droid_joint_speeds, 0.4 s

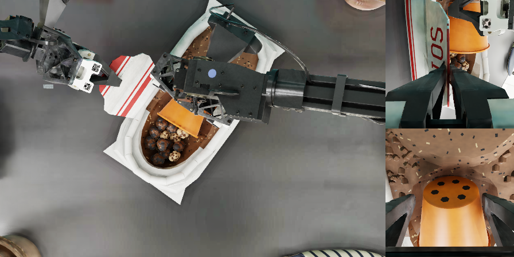R joints -10 28 -4 2 65 113, 71 0 64, -2 3 -100, -55 -83 -2, 63. L joints 37 -11 53 -75 39 34, 94 137 129, -20 -74 -64, -36 -55 75, 1. Camera 3 0 868, 1 0 -100, 1 -100 0

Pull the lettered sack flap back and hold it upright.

[0.00, 0.00, 0.00, 0.00, 0.00, 0.00, 0.00, 0.00, 0.00, 0.00, 0.00, 0.00, 0.00, 1.00]
